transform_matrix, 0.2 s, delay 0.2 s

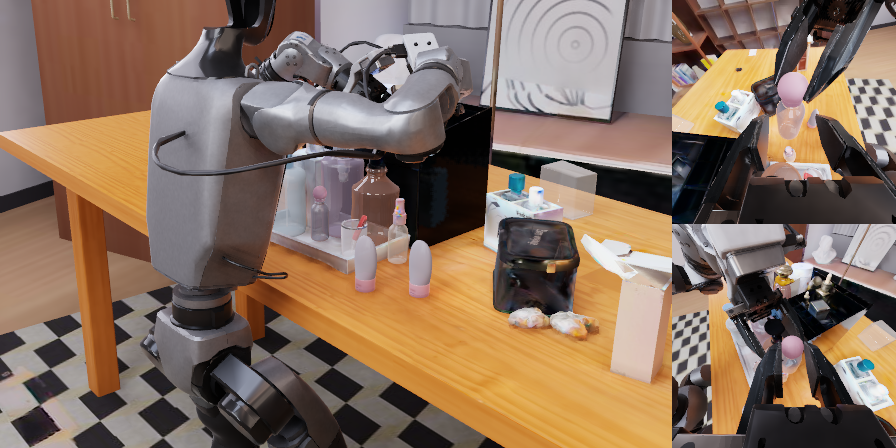R 274 -85 268, 40 82 -40, 91 -42 5, 23. L 275 -64 234, 18 -88 -45, -98 -17 -8, 50. Camera -593 -972 530, 59 73 -35, 78 -63 1
right matrix: 0.127 0.906 0.404 0.274 0.388 -0.420 0.821 -0.085 0.913 0.052 -0.405 0.268; gripper: 0.023
left matrix: 0.006 -0.983 0.183 0.275 -0.453 -0.166 -0.876 -0.064 0.891 -0.077 -0.447 0.234; gripper: 0.050

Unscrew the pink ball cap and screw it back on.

right matrix: 0.127 0.906 0.404 0.274 0.388 -0.420 0.821 -0.085 0.913 0.053 -0.405 0.268; gripper: 0.011
left matrix: 0.002 -0.982 0.191 0.279 -0.452 -0.171 -0.875 -0.071 0.892 -0.085 -0.444 0.230
